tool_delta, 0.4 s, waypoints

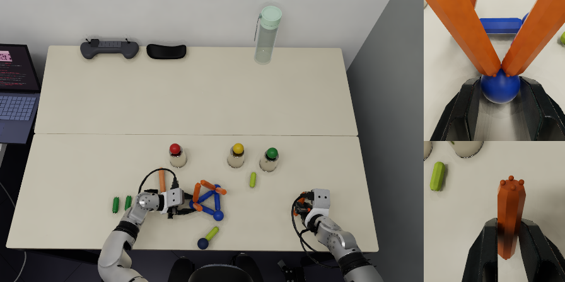R 255 955 231, -21 73 65, 96 28 -1, 17. L -69 1000 242, 87 48 8, 8 1 -100, 34. Camera 1020, -1 91 42, 100 1 0

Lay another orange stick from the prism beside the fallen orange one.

R495558513475488479496 L500500500500500500466
